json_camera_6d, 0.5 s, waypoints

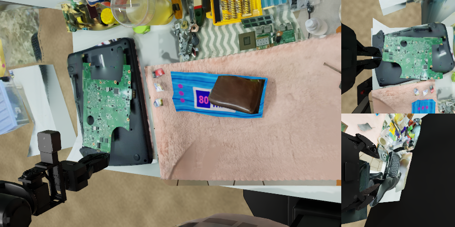R 523 -122 373, 0 -83 56, 78 -35 -52, 92. L -179 119 1071, 50 -25 83, 87 9 -49, 2. Camera 849, -51 11 -85
{"right": {"position": [0.523, -0.122, 0.373], "rotation": [-0.622, -0.436, -0.650, 0.783, -0.349, -0.515], "gripper": 0.092}, "left": {"position": [-0.179, 0.119, 1.071], "rotation": [-0.051, -0.965, -0.259, 0.865, 0.086, -0.494], "gripper": 0.002}}

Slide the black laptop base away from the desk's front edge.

{"right": {"position": [0.523, -0.122, 0.373], "rotation": [-0.622, -0.436, -0.650, 0.783, -0.349, -0.515], "gripper": 0.092}, "left": {"position": [-0.174, 0.104, 1.064], "rotation": [-0.052, -0.962, -0.268, 0.863, 0.092, -0.497], "gripper": 0.001}}
